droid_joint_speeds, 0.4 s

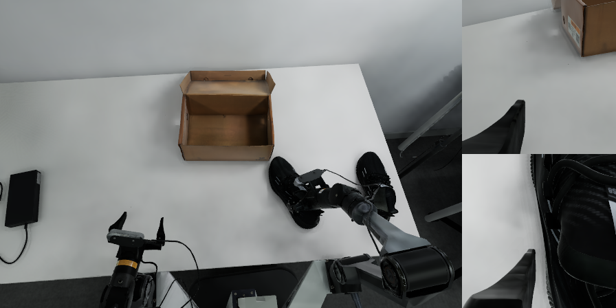R joints 8 76 -27 30 30 -35, 221 -221 49, 23 23 -94, 34 -93 -15, 100. L joints -14 -1 0 8 24 1, 173 279 137, 92 -11 -37, -18 -97 -16, 100. Camera -28 33 963, 43 -3 -90, -7 -100 0

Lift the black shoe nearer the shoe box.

[0.00, 0.00, 0.01, 0.00, 0.00, -0.01, 0.00, 0.00, 0.00, 0.00, 0.00, 0.00, 0.00, 0.00]
